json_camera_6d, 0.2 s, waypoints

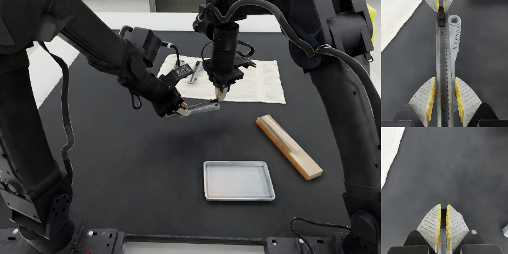R 82 -86 710, -1 73 68, 43 62 -66, 5. L -16 -49 679, 61 35 71, 39 64 -66, 22. Camera 509, 0 -73 -69
{"right": {"position": [0.082, -0.086, 0.710], "rotation": [0.904, -0.287, 0.319, 0.428, 0.617, -0.660], "gripper": 0.005}, "left": {"position": [-0.016, -0.049, 0.679], "rotation": [0.690, -0.678, -0.254, 0.391, 0.644, -0.657], "gripper": 0.022}}

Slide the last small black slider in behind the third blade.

{"right": {"position": [0.080, -0.085, 0.709], "rotation": [0.902, -0.282, 0.327, 0.431, 0.616, -0.660], "gripper": 0.000}, "left": {"position": [-0.015, -0.049, 0.679], "rotation": [0.690, -0.678, -0.253, 0.392, 0.644, -0.657], "gripper": 0.000}}
